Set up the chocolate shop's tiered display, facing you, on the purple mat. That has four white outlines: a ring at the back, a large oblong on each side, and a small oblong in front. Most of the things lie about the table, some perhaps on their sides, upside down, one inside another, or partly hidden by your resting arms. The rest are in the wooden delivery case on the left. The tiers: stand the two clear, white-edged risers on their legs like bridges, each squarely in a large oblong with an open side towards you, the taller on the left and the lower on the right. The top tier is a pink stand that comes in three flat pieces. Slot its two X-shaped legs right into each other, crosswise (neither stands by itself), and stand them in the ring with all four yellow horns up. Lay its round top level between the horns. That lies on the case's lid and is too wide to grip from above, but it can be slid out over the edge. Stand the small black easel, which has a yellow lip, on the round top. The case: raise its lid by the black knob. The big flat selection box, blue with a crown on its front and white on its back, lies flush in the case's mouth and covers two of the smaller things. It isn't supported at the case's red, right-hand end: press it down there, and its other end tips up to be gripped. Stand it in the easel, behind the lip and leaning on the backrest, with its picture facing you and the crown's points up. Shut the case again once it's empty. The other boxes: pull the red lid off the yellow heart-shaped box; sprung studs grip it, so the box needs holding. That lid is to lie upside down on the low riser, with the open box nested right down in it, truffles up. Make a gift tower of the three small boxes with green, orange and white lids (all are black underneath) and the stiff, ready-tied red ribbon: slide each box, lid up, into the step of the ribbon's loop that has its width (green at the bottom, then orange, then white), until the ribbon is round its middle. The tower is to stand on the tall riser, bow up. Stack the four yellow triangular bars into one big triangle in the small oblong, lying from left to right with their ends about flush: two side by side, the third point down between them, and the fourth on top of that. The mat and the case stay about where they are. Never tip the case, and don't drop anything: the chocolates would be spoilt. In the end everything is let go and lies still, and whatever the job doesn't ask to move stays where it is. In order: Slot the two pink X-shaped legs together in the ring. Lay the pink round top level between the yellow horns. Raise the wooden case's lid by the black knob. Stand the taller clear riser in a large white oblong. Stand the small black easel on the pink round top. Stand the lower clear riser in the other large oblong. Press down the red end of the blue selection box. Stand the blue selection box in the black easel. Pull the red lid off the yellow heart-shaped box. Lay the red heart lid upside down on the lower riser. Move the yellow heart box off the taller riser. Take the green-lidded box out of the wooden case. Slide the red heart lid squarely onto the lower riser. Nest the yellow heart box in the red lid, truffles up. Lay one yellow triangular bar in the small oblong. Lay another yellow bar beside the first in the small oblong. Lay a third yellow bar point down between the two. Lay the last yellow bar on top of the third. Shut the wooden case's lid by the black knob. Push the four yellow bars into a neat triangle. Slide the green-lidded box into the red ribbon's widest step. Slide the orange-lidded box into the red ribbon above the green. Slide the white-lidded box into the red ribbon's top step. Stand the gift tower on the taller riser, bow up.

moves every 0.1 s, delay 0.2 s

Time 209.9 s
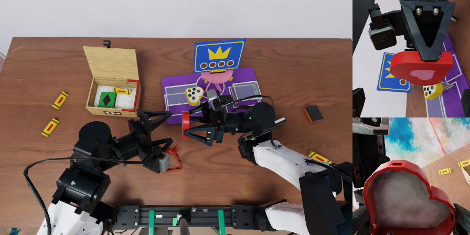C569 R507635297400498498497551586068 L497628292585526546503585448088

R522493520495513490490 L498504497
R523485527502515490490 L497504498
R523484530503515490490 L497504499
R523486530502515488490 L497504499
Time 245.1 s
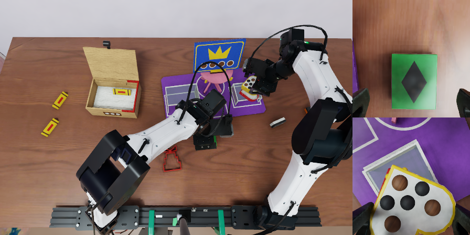C569 R574673349474595518535492593069 L530681300537593501503500400079

hold
hold
hold
hold
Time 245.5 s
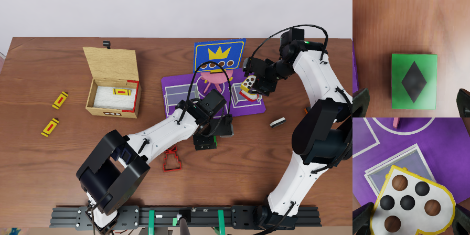C569 R574673349473594518535492593069 L530681300537593501503500400079

R504502497499499498490
R507503494499498497490
R508506494500497497490
R509508493499498497490
R509513491498499497490
R507518491497500498490
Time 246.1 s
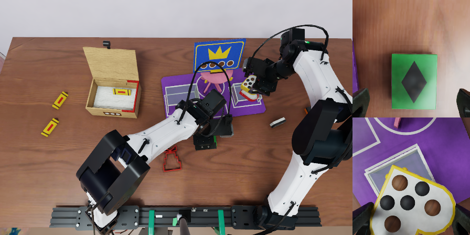C569 R574672349473594519533491594069 L530681300537593501503500400079

R506517492497500498490
R506514493497501498490
R506513493497501498490
R506513493497501498490
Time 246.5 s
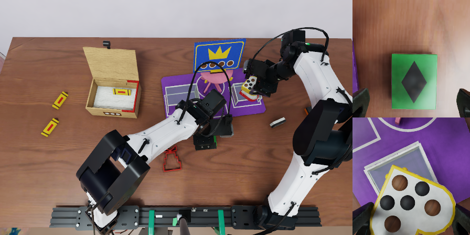C569 R575673348473594519531490594069 L530681300537593501503500400079

R503512493497501498490
R501512493497501498490
R499509494497501499490
R496507495
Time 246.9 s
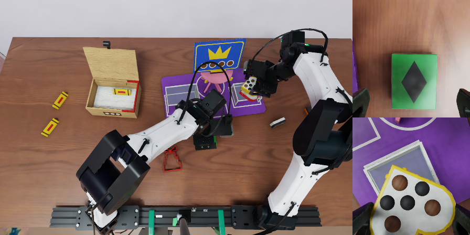C569 R575674348473595518531491595069 L530681300537593501503500400079

R497507496
R498506496
R498508496498501502490
R498509496498501504490
R498510495497501507490
R498511495497500509490
R499513495497500510490
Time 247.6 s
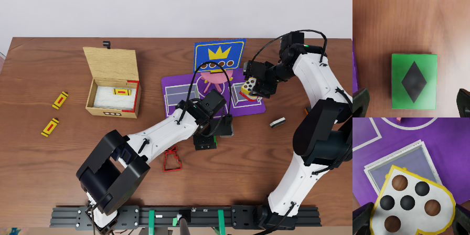C569 R574675348472594518531491595069 L530681300537593501503500400079

R499515495496500510490
R497518495495500510490
R497521495495500510490
R498525495495499509490
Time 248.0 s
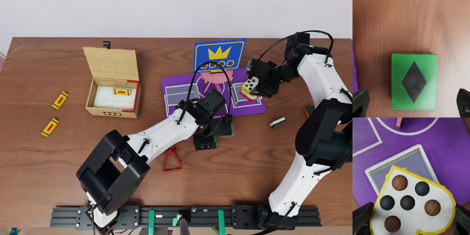C569 R575674348466592520533492594069 L530681300537593501503500400079

R498528494494499507490
R498527494494500506490
R497525494494500504490
R498523494494500504490
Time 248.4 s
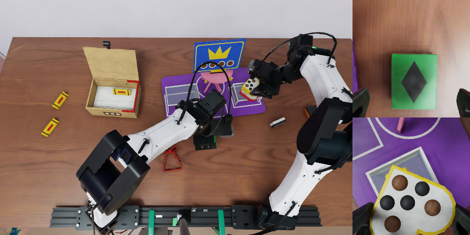C569 R575675348460589520533493594069 L530681300537593501503500400079

R498523494494500503490
R498523494494500503490
R499523494494500503490
R499520494495500502490
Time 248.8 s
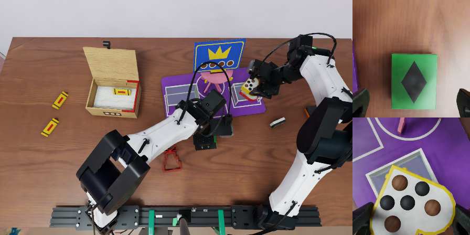C569 R575675348459589520532494594069 L530681300537593501503500400079

R500515495496500500490
R500514495496500499490
R500514495496500498490
R501513495496500498490
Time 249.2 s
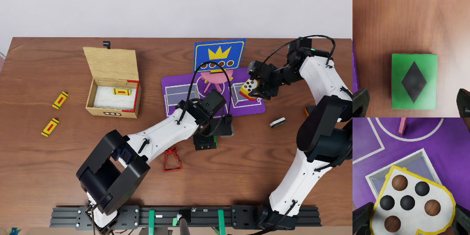C569 R575677348456588519533496594069 L530681300537593501503500400079

R501513495496500498490
R500513495496500498490
R500513495496500498490
R500513495496500498490
R500513495496500498490
R500513495496500498490
R500513495496500498490
R500512496496500498490
R500512496496500498490
R500512496496500497490
R500507496496500497490
R501501495496500496490
R502496496497500492490
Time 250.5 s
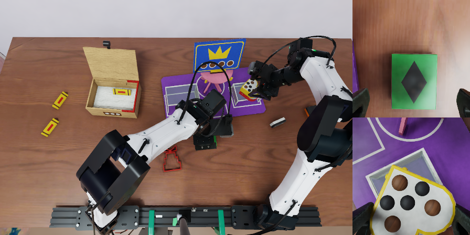C569 R575677348455587519534497594069 L530681300537593501503500400079

R503491498498500488490
R505486499498500481490
R507482499499500476490
R508484499500501479490
R510486499501501485490
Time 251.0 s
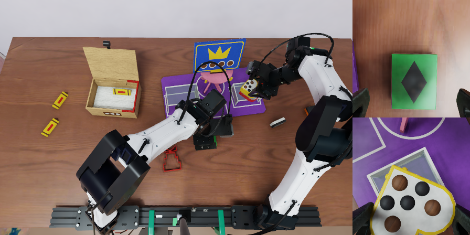C569 R574676348460590517532496595069 L530681300537593501503500400079

R510487499501502490490
R510487499501502492490
R510487499501502492490
R510487499501502492490
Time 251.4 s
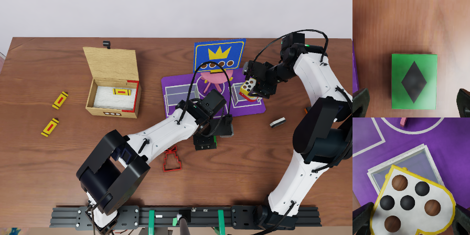C569 R574676347468593516531494595069 L530681300537593501503500400079

R508488501502502493490
R506489503502501495490
R504490504503501498490
R501490505503500500490
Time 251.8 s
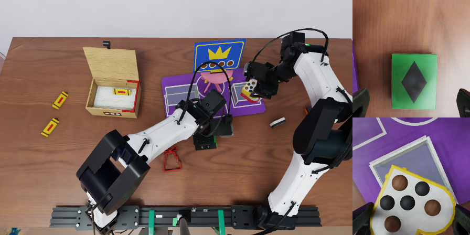C569 R576675346474595515531494595069 L530681300537593501503500400079

R499491504503500501490
R497492505503500502490
R496492504503500503490
R496493503502500503490
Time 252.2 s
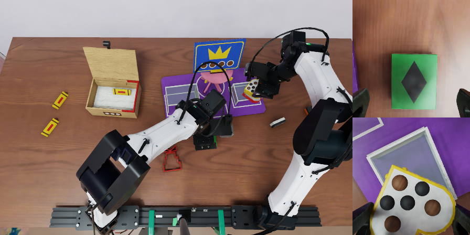C569 R577675346478596514532493595069 L530681300537593501503500400079

R495493502502500503490
R495493503502500503490
R496495502502500503490
R497497501
R497499500
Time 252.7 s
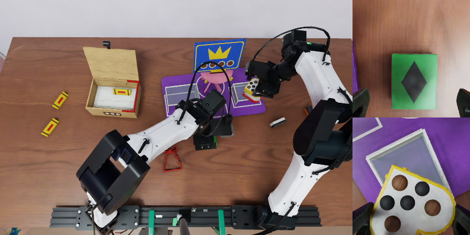C569 R577674347477596516532492594069 L530681300537593501503500400079

R498501499
R499502499
R500502499
R500502499
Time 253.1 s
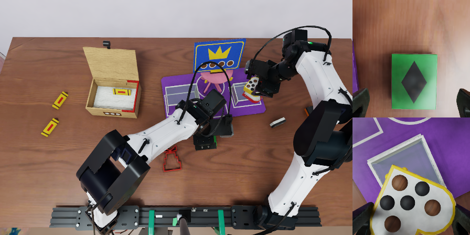C569 R576672347475595517532492594069 L530681300537593501503500400079

R500502499
R501502499
R501502499
R500502499
R500502499
R503506496499501499490
R505510494499503499490
R504513493498502499490
R504514495
R504510497
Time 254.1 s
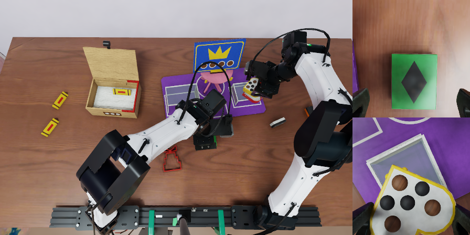C569 R576674346475595517533491594069 L530681300537593501503500400079

R504507497
R504507497
R504507497
R502507497
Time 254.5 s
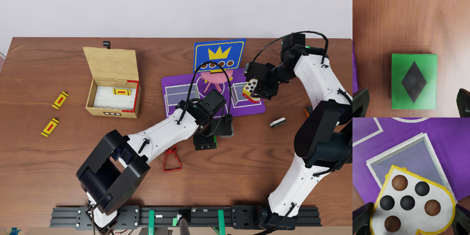C569 R576675346475595518533491594069 L530681300537593501503500400079

R500507497
R498507497
R496507497
R497507497
R498507497
R498508497498500502490
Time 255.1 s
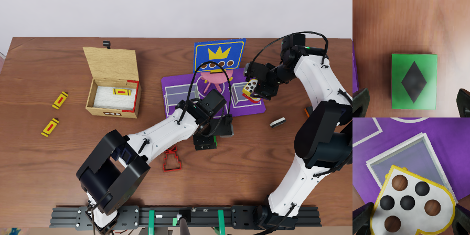C569 R576675346475595518534491593069 L530681300537593501503500400079

R498509497498500504490
R499511496497499506490
R498511496497499508490
R499512497497499510490
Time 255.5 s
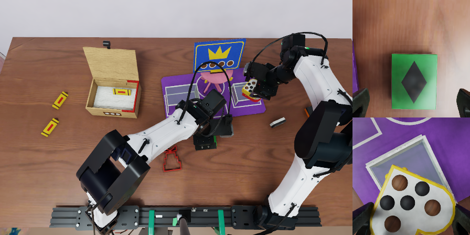C569 R575675346474595519535491593069 L530681300537593501503500400079

R499515496497499510490
R498518496496498510490
R498521496496498510490
R498523496496498509490
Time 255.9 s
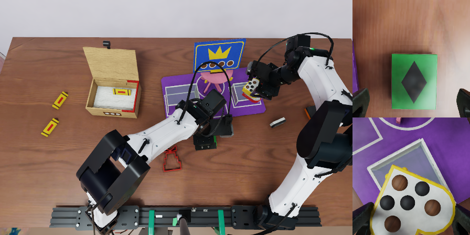C569 R576674346467592520537492593069 L530681300537593501503500400079

R499525496496498507490
R498523497496498505490
R497521496495498504490
R498519496495498503490
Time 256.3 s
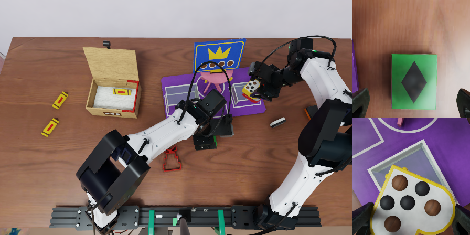C569 R576676346462590520537495593069 L530681300537593501503500400079

R498518497496498503490
R499518497496498503490
R499518496496498502490
R499517497496498501490
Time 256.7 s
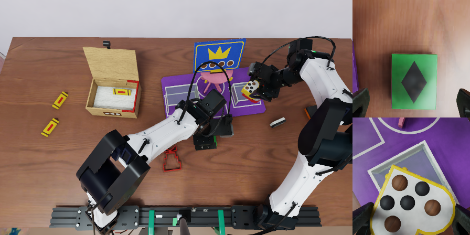C569 R576677346460590520536495593069 L530681300537593501503500400079

R500516497496499499490
R501516497496499498490
R501516497496499498490
R501516497496499498490
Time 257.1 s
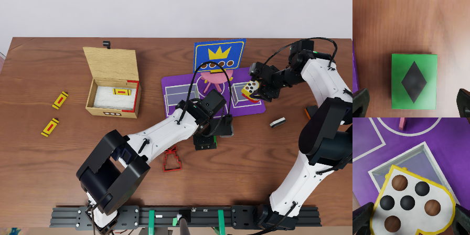C569 R576677346457588520537496593069 L530681300537593501503500400079

R500516497496499498490
R501516497496499498490
R501516497496499498490
R501516497496499498490
R501516497496499498490
R501516497496499498490
R501510497496499497490
R501505497496499497490
R502500498497499493490
R504494498498499489490
R506489499499499483490
R507485500500500479490
R508486500501500482490
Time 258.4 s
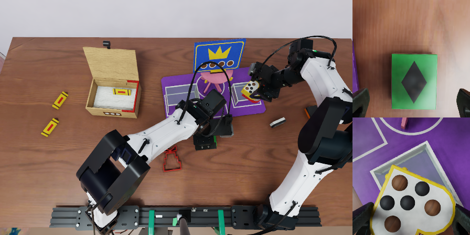C569 R576677346459590518536498593069 L530681300537593501503500400079

R509487500501501486490
R510488500501502490490
R510488500502502492490
R509489500502502492490
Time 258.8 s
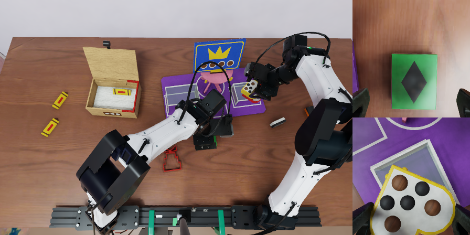C569 R575676346468593516533495594069 L530681300537593501503500400079

R509489500502502492490
R507489500501502494490
R503491501501501497490
R499492503
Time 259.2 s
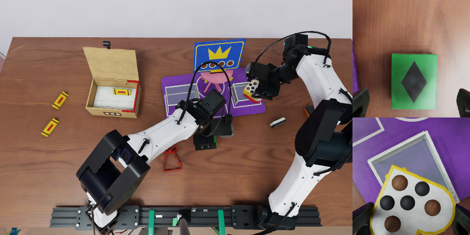C569 R577675345474595516534493594069 L530681300537593501503500400079

R497493504
R497493504503500501490
R497493504503500502490
R497494502
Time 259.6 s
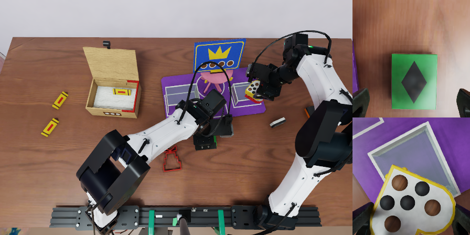C569 R578675345477596516534493594069 L530681300537593501503500400079

R497496502
R497498502
R497499502
R498499501
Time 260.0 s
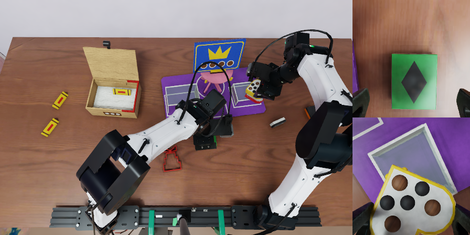C569 R578674345477596517535492594069 L530681300537593501503500400079

hold
hold
hold
hold
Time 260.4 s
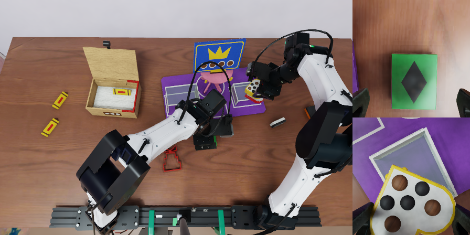C569 R578673345476595517534492594069 L530681300537593501503500400079

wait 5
R498502503500500498490
R496504506501500497490
R497508506
R498512503
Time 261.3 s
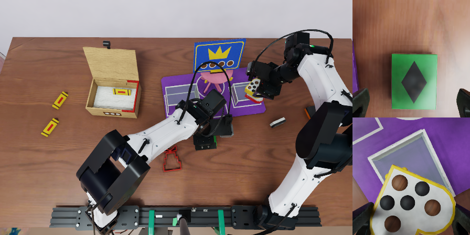C569 R577673346476595518534491593069 L530681300537593501503500400079

R501513499498501498490
R501513496496501498490
R501514493495501499490
R501514493495500499490
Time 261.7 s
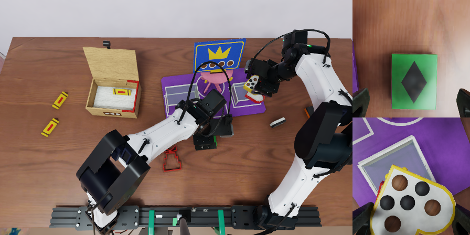C569 R577673349477595522534487593069 L530681300537593501503500400079

R498514493495500499490
R496513493495500499490
R494513493495500499490
R493513493496500499490
R495513493496500499490
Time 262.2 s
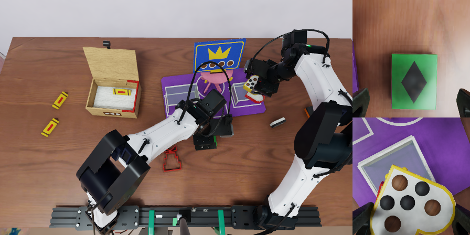C569 R576673349477595522534487593069 L530681300537593501503500400079

R498513493496501499490
R500512494496501502490
R500513494496500505490
R500514494496500507490
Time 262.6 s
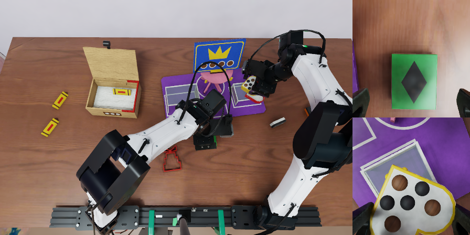C569 R574674349477595521534487593069 L530681300537593501503500400079

R500515494496500509490
R501517494496500510490
R501520494495499510490
R500523494495498510490
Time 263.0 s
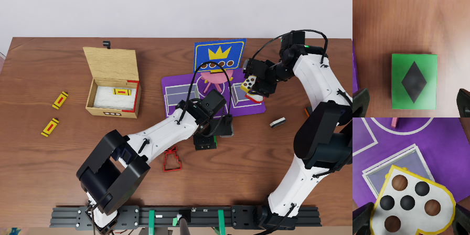C569 R574673349472593522535488593069 L530681300537593501503500400079

R500525494495498510490
R500526494495498508490
R501527494495499507490
R500526493495499505490
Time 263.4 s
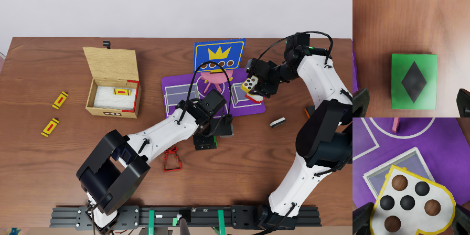C569 R574674349465591522536491593069 L530681300537593501503500400079

R500525492494499504490
R500523491494499503490
R500523492494499503490
R501523492494499503490
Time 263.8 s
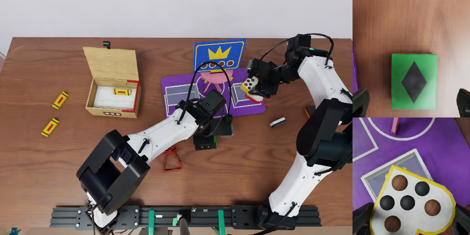C569 R574675349463590523536491593069 L530681300537593501503500400079

R501523492494499503490
R501519493495499502490
R500514494496499500490
R500514494496499500490
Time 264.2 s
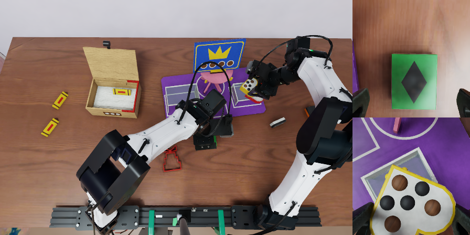C569 R575677349460589522536493593069 L530681300537593501503500400079

R500514494496500500490
R500514494496500499490
R500514494496500499490
R502514495496500498490
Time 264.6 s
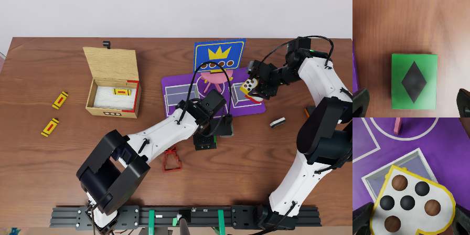C569 R575677349459588522536494593069 L530681300537593501503500400079

R502514495496500498490
R502513495496500498490
R502514495496500498490
R502514495496500498490
R502508495496500497490
R502502495496500496490
R504497495497500492490
R505492497497500489490
R506487499499500483490
R509482502501501478490
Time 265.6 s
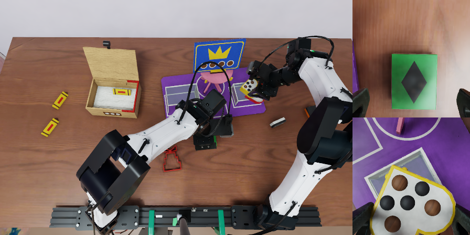C569 R574677348459589520536496593069 L530681300537593501503500400079

R509482503502501481490
R510483503502502486490
R511484503503503490490
R510484503503503492490
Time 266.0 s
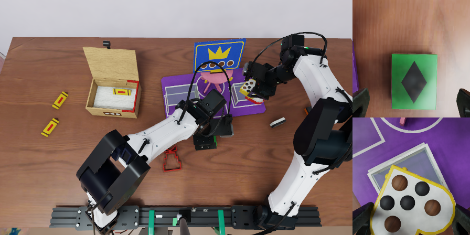C569 R574676347469594517533494594069 L530681300537593501503500400079

R510484503503503492490
R510484503503502492490
R508484503503502493490
R504485505504501496490
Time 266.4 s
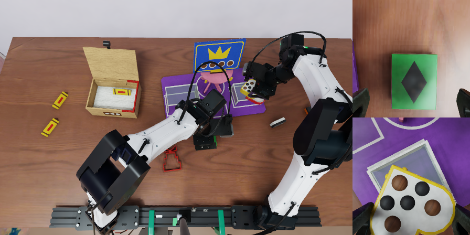C569 R575676347473595517534493594069 L530681300537593501503500400079

R500485506504501499490
R496487506504500502490
R494488505504499503490
R494492503502499503490
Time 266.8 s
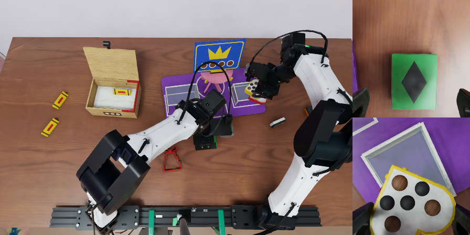C569 R578675346480597517535491593069 L530681300537593501503500400079

R494496502501499503490
R495499501
R497501500
R498501499
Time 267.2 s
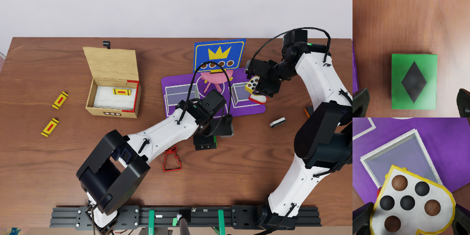C569 R577672348479596520535488593069 L530681300537593501503500400079

hold
hold
hold
hold
